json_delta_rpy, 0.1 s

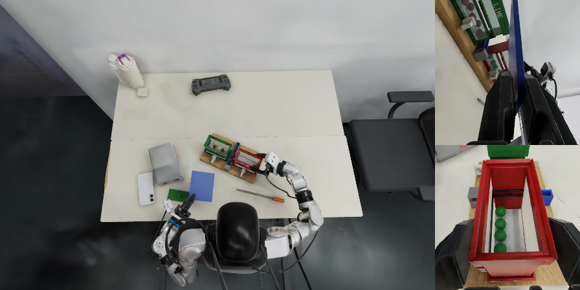R 325 -99 108, 35 83 -43, 92 -40 -1, 58. L 165 161 135, 84 -54 -7, -11 -30 95, 5. Camera 36 51 1104, 34 2 -94, 3 -100 -1

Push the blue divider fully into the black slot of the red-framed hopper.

{"right": {"grip": 0.22}, "left": {"position": {"x": 0.0, "y": -9.6, "z": 0.0}, "rotation": {"roll": -0.3, "pitch": 1.5, "yaw": -1.6}, "grip": 0.00}}
